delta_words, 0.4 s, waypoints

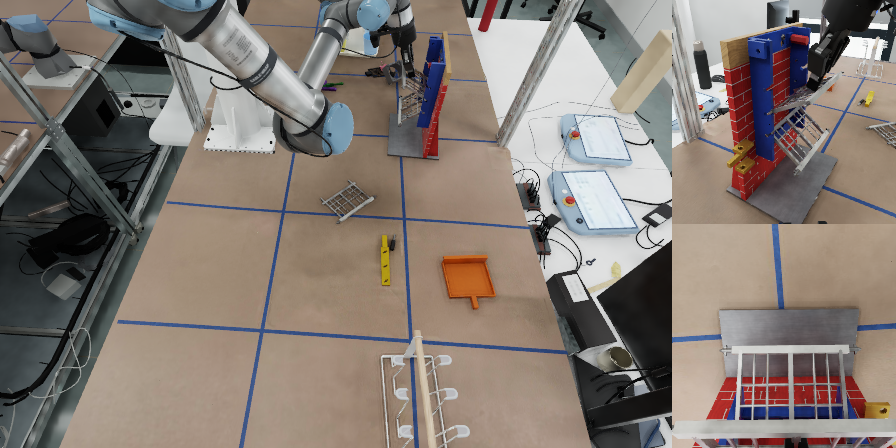R 258 704 1111, 34 94 -4, 12 0 99, 6. L 175 696 1398, 36 50 -79, -91 0 -42, 21. Camera 972, 1 82 58, 100 -1 0

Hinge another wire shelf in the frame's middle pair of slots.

R right 4 down 2 tipaway 0 close 6 L right 0 tipaway 0 close 1
